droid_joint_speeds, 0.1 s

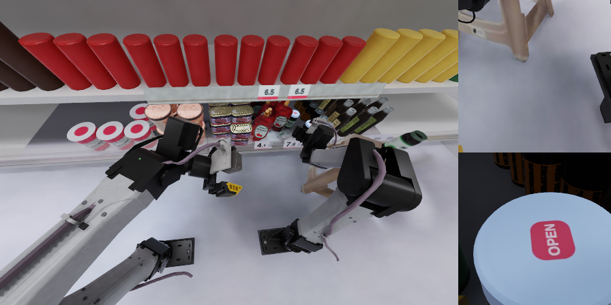R joints -25 114 51 42 1 -1, 466 -449 56, 84 -40 -36, -43 -90 0, 69. L joints -29 74 62 -39 57 45, 198 -37 222, -10 -90 -43, -99 10 2, 70. Camera 77 11 572, 48 -8 -87, -9 -100 4

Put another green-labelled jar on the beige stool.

[0.00, 0.13, 0.10, 0.03, 0.00, 0.00, 0.26, 0.00, 0.00, 0.00, 0.00, 0.00, 0.00, 0.26]
